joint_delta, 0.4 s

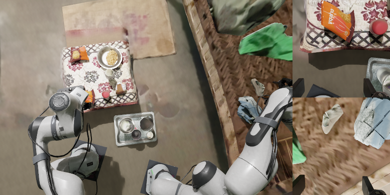R joints -4 15 -27 -71 14 106 71, 652 -562 631, 36 -8 -93, -91 19 -37, 88. L joints 31 -50 -15 -157 -12 107 -5, 287 345 401, -1 0 -100, 48 -88 0, 88. Camera 289 115 1386, 17 -10 -98, 28 -95 15

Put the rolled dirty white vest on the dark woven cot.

R499505500504501505501501
